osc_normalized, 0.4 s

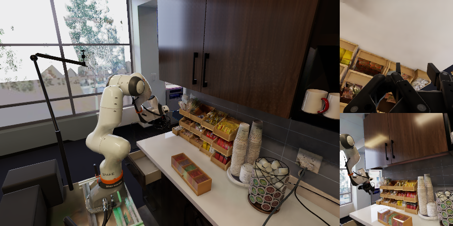R 543 375 257, 45 15 -88, -49 87 -11, 49. Camera -129 -869 929, 46 81 -36, 87 -50 0

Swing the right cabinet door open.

[0.053, -0.299, 0.524, 0.053, -0.061, -0.102, -0.10]
